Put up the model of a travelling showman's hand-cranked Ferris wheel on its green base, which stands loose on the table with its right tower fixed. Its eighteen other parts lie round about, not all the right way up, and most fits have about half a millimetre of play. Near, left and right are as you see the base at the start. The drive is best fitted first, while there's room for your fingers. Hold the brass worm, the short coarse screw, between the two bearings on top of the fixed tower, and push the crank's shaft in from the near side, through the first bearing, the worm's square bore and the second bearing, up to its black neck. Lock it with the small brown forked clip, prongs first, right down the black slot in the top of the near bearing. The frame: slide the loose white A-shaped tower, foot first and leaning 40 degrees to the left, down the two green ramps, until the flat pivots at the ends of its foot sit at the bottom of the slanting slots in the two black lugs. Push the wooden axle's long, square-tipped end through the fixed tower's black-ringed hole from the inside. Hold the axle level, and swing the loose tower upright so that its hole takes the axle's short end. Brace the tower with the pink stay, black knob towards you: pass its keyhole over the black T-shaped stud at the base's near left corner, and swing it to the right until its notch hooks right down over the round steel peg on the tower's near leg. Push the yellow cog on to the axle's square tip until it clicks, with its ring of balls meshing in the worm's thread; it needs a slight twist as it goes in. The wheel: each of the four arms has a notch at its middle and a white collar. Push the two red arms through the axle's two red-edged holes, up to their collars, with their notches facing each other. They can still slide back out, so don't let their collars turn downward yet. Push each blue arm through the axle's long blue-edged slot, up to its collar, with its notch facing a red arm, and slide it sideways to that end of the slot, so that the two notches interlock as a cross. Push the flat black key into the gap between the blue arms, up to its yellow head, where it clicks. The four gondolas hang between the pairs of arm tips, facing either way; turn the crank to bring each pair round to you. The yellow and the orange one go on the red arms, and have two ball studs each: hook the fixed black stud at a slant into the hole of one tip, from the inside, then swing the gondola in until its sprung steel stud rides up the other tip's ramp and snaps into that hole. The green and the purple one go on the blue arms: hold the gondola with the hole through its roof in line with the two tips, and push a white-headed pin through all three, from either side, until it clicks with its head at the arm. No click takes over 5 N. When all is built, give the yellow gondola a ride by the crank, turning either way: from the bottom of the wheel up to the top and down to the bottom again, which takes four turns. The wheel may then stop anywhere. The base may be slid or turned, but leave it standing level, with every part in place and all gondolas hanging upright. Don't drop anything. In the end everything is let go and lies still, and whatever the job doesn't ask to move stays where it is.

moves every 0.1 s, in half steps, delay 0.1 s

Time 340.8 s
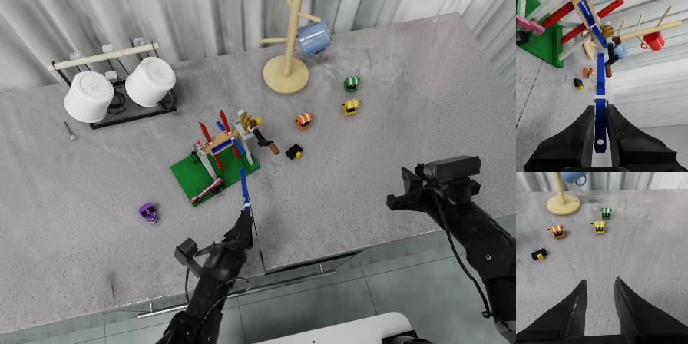C567 R573648314482557580598500522027 L493659294533515593526404507009

L497470530494474478491
L499474532494474480491
L501478534492474483491
L504478538490474483491
L504476540490474483491
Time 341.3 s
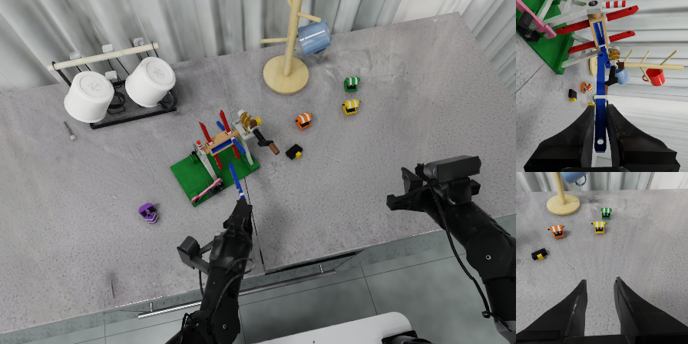C567 R573648314482557580598500522027 L492656299516522596502402522009

L504474544490472483491
L504474544493474487491
L503478536497482494491
L503482534500488498491
L503484532502494502491
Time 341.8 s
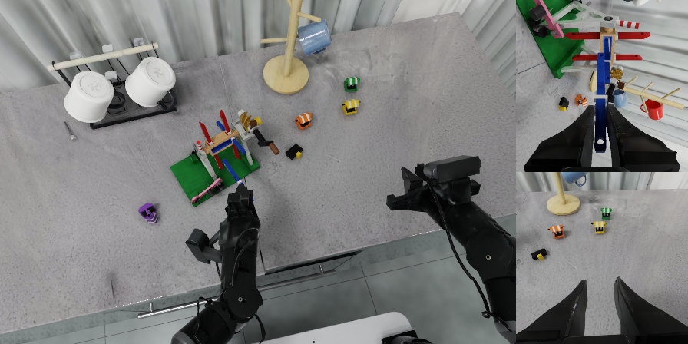C567 R573648314482557580598500522027 L492654305500532595480407531009

L503482532502496504491
L501482532507500507491
L497484532509504509491
L497486530509506511491
L499486530509506511491
